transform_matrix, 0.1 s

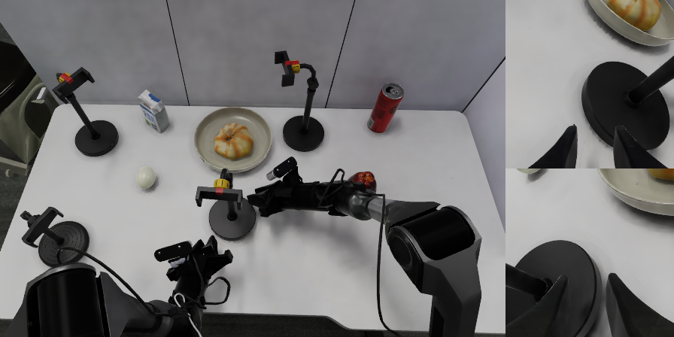R 381 7 54, 27 78 -56, 74 -54 -40, 22. L 258 113 58, 84 -7 -54, 19 -89 41, 23. Camera -9 -4 846, 51 2 -86, 4 -100 -1
right matrix: 0.619 0.738 0.268 0.381 0.305 -0.540 0.784 0.007 0.723 -0.404 -0.560 0.054; gripper: 0.022
left matrix: 0.512 0.189 0.838 0.258 0.447 -0.891 -0.073 0.113 0.733 0.412 -0.541 0.058; gripper: 0.023

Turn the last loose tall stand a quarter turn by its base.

right matrix: 0.618 0.741 0.263 0.383 0.301 -0.532 0.791 0.007 0.726 -0.410 -0.552 0.056
left matrix: 0.521 0.188 0.833 0.259 0.456 -0.886 -0.086 0.108 0.721 0.424 -0.547 0.056; gripper: 0.022
